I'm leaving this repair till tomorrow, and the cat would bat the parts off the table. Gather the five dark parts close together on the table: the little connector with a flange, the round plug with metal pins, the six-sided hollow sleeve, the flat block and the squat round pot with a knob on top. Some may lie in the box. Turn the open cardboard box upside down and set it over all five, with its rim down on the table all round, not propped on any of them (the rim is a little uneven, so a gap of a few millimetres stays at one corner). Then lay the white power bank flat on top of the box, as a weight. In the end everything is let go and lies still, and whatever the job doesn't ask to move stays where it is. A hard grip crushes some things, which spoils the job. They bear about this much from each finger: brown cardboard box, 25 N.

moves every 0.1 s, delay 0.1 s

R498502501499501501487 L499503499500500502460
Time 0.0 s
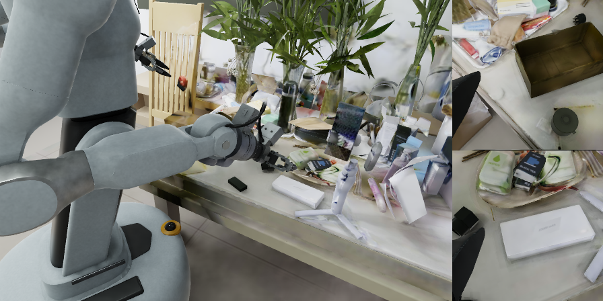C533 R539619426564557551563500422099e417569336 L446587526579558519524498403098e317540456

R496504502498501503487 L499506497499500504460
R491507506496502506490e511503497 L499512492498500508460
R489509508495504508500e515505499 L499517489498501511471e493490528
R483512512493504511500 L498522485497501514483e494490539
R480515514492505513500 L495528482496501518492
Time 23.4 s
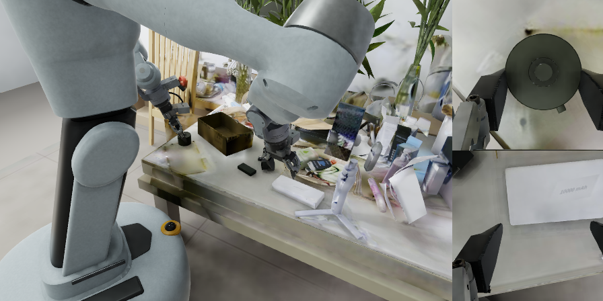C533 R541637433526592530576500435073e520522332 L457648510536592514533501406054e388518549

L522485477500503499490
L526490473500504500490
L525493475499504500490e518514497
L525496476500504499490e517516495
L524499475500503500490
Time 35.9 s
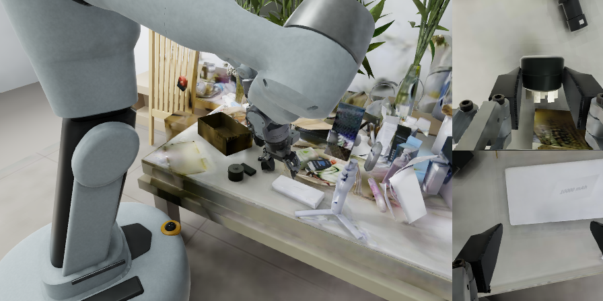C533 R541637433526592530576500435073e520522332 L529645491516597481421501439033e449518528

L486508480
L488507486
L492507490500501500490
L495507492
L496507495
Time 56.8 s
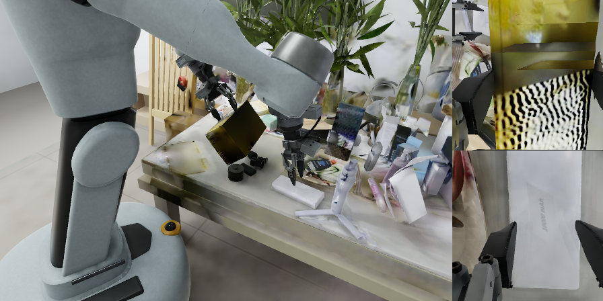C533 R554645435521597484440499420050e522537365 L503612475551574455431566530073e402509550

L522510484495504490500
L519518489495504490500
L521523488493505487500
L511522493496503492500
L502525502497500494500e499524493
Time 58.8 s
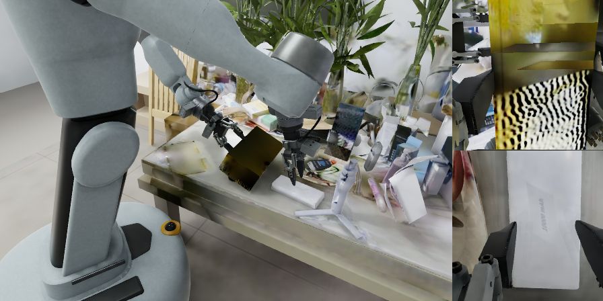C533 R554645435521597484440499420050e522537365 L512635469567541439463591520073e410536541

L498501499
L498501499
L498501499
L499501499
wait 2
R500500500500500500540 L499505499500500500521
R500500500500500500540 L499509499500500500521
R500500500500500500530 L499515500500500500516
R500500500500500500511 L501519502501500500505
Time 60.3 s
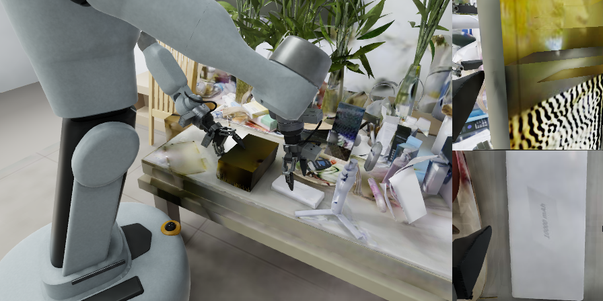C533 R555649435521597484440500420089e521539365 L510645469567541438463591521093e411541538

R500515498e491514502 L483499511
R499507500 L478493514e476493508
R500502501 L473488516e470489511
R500501502 L482490512
L485484508
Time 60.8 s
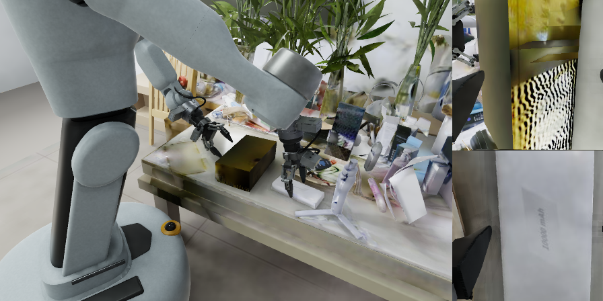C533 R555654434520597484440499420089e519543366 L499643477567542439463590521093e401536542

L482477509
L479476515
L480477511
L483479509
L487482508
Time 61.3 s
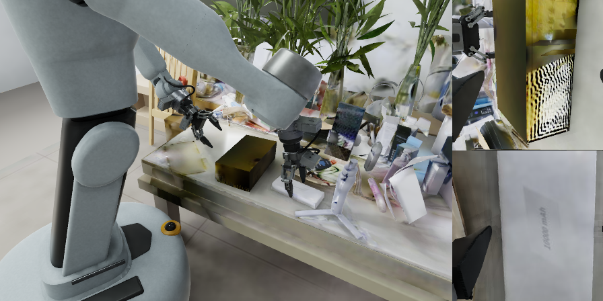C533 R555655434520597484440499420089e519543366 L489634482567542439463590521093e392529546

L490484506
L492487505
L495492503
L497493503
L496493503
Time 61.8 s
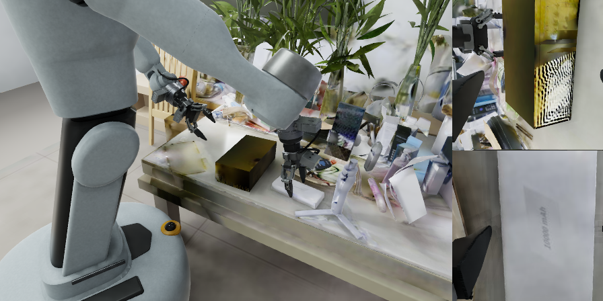C533 R555655434520597484440499420089e519543366 L484628485567542438463590521093e385523547

L497493504
L497493503
L497493503
L497494503
L497495502
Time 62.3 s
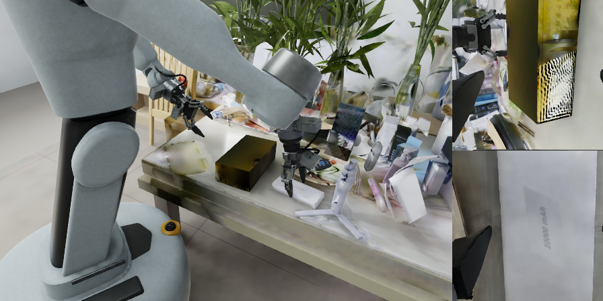C533 R555655434520597484440499420089e519543366 L482626486567542439463590521093e383521547

L499496501e494500499
L501498501
L502498501
hold
hold
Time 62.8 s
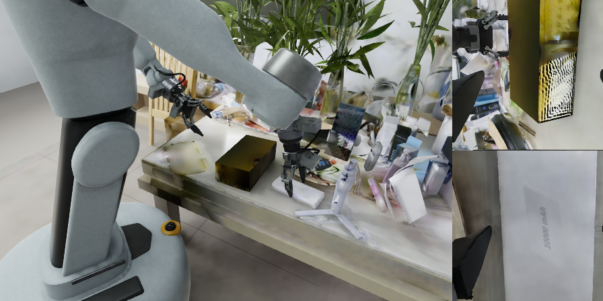C533 R555655434520597484440499420089e519543366 L481625486567541438463591521093e381521547

hold
R500500500500500499460
R500500500500500499460
R499500500500500500460
R500500499500500500460
R500500499500500500460
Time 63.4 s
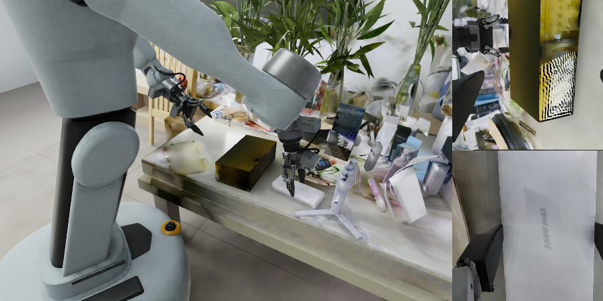C533 R555655434521596484440500420069e519543366 L482625487567541439463591521093e381521547

R500500500500500500460
R500494500
R500489500
R501476500500498500490
R504466501500496499490
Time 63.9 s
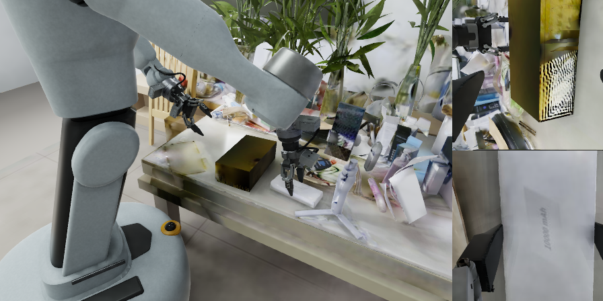C533 R554652434520597484440499420069e519542365 L482625487567541439463591521093e381521547

R504460502500491499490
R502459503500487499490
R499465505500483499490
R497472507500481499490
R490481511499480499490
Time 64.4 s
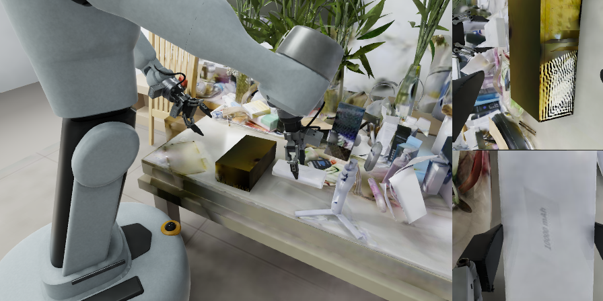C533 R553634435524596488462499408069e524533359 L482625487567541439463591521093e381521547

R486486514499481499490e508484501
R480491518499481500490e507486506
R479493520499480499490
R477495522500480499490
R476496522500480500490
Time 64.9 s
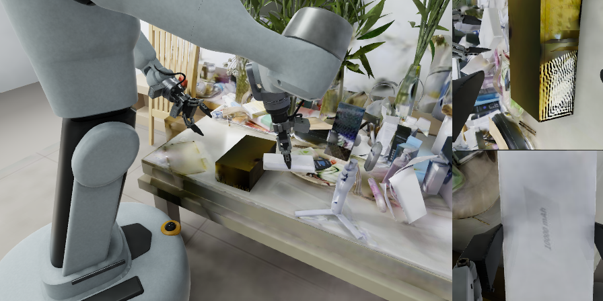C533 R543631443528596495495497400069e526528361 L482625487567541439463591521093e381521547

R477495522499480499490
R478495523499480499490e505490515
R477495523500480500490e505489515
R478495521500481499490
R478495521499481499490
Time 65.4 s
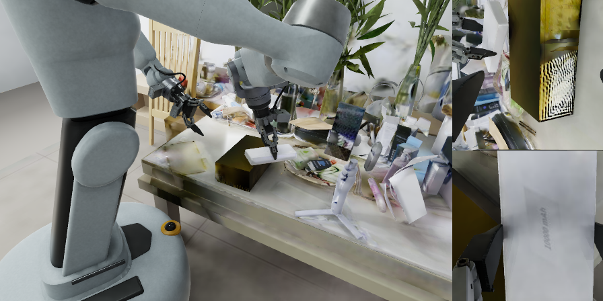C533 R532630453528596504529495405069e528525367 L482625487567541439463591521093e381521547

R476496522499480499490
R478495522500480499490
R478495520500481500490
R487496514500488500490
R491500512500491499490
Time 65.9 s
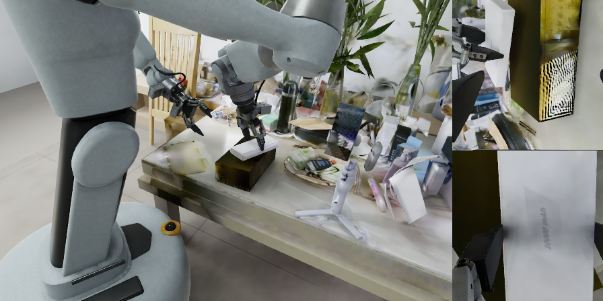C533 R520629462525596511558494419069e528524373 L482625487567541439463591521093e381521547

R491503512500490499490
R489504511500491499490
R495505508500494499490
R498507505500496499490
R499507504
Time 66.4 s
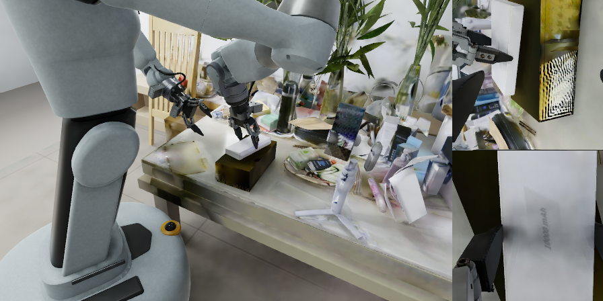C533 R516631465525596514568493427069e528524377 L482625487567541439463591521093e381521547

R498507503500498500490
R499505504
R501505502
R501505502
R501505501
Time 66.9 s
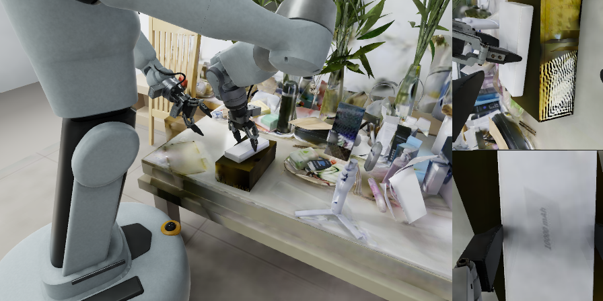C533 R515634466524596514569493428069e528526378 L482625487567541439463591521093e381521547

R502502502
R501500502
hold
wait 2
R501500501500499500516
R501500500500499500516
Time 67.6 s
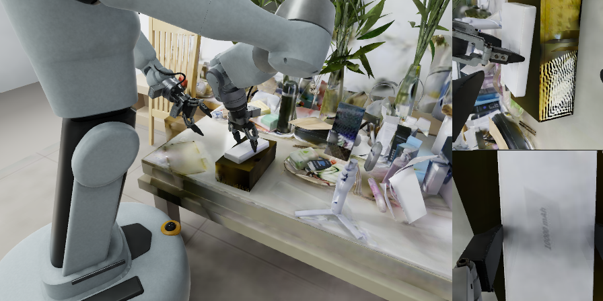C533 R515635466524596514569493428069e527526378 L482625487567541439463591521093e381521547

R501500500500500500514
R500500500500500500505
hold
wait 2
R500495499
R500490499
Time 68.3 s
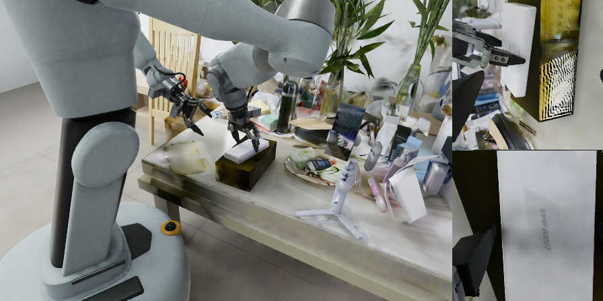C533 R515635466524596514569493428083e528525378 L482625487567541439463591521093e381521547

R500477500
R499467500
R497461501
R495462499
R496472499
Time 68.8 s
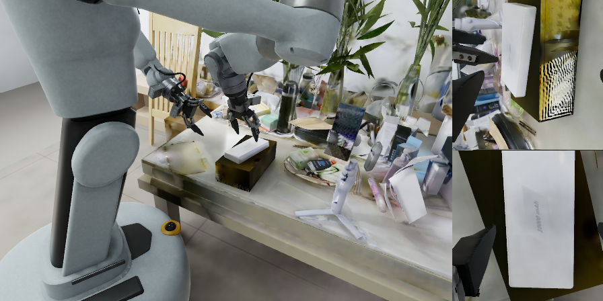C533 R514621465524596514569493428083e530520376 L482625487567541439463591521093e381521547

R497482500
R498492499
R500496500
R501498500
R501499500
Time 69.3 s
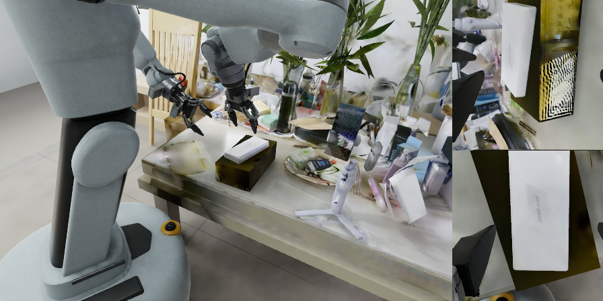C533 R513616465524596514570493429083e530518375 L482625487567541439463591521093e381521547

hold
hold
hold
hold
hold
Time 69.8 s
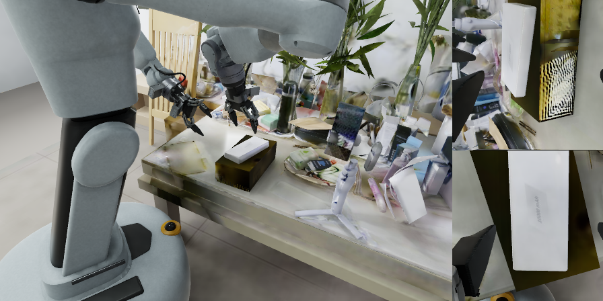C533 R513616465524596514570493429083e530517375 L482625487567541439463591521093e381521547

hold
hold
hold
hold
hold
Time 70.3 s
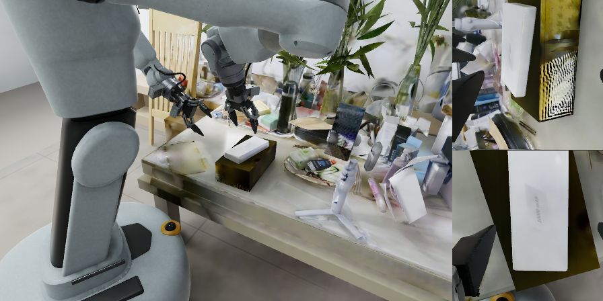C533 R513616465524596514570493428083e530517375 L482625487567541439463591521093e381521547

done
